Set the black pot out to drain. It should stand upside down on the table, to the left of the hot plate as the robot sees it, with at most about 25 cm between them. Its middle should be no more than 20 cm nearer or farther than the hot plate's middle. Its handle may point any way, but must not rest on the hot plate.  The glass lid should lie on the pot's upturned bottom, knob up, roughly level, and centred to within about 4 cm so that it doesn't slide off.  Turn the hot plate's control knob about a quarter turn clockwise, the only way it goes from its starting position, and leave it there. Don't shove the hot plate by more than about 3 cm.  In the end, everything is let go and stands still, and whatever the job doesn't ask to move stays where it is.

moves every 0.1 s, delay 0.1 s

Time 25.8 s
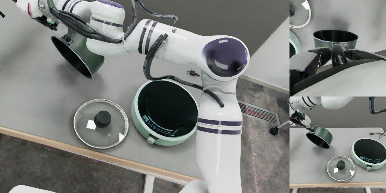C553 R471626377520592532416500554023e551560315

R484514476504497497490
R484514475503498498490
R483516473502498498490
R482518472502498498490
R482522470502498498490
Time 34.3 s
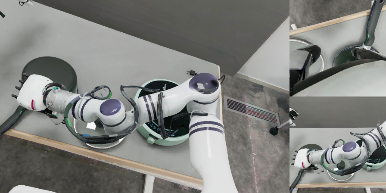C553 R474672337506599512408501539061e566597325

R539498510497497501507
R527499508498498500506
R526500507498498500508
R531502507497497501507
R539504511497497501506
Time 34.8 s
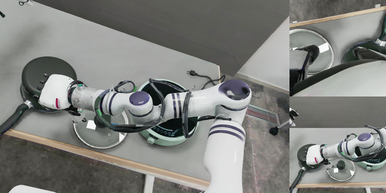C553 R488672339503600508405501532067e582594321

R527503509498499501505
R526502508498499501507
R531503507498497501507
R537505510498497500506
R527503508498498500505
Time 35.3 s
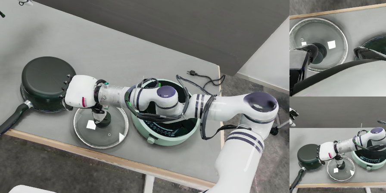C553 R503673343501600504404500527071e595592314

R521502507498499500507
R519502506499498501506
R519503506499499501505
R516503504e504495496
R513503503499499500500e502494498
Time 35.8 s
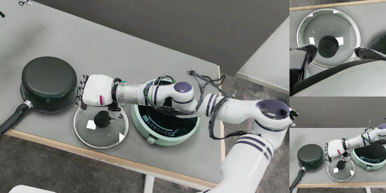C553 R512674345500600502403499524073e601591310

R510501502
R509500503500499500505
R509501502499499500505
R509502503
R508502503
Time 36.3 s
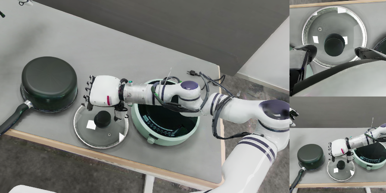C553 R517674346500600500402500522075e602589309

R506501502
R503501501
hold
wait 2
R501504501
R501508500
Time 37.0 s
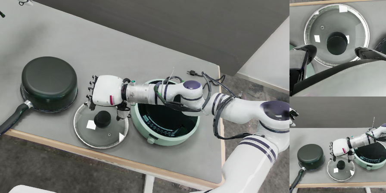C553 R518675347500600500402500522075e602589308

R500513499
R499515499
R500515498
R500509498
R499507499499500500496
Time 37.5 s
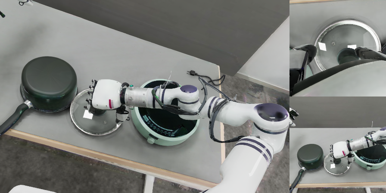C553 R519680347500600501402500522075e602594309

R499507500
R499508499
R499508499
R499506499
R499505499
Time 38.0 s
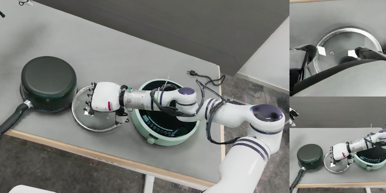C553 R519684347500600500402500522075e601596309

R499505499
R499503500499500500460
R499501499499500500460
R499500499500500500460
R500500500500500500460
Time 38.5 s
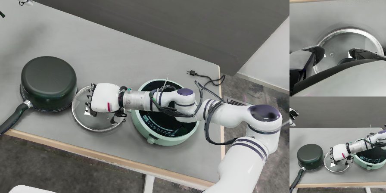C553 R519685347500600500402500521042e601597310

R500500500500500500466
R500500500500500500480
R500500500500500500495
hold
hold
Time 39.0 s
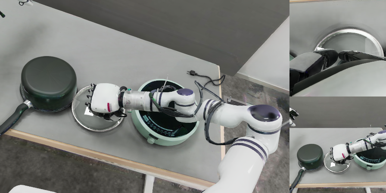C553 R519685347500600500402500521000e601597310

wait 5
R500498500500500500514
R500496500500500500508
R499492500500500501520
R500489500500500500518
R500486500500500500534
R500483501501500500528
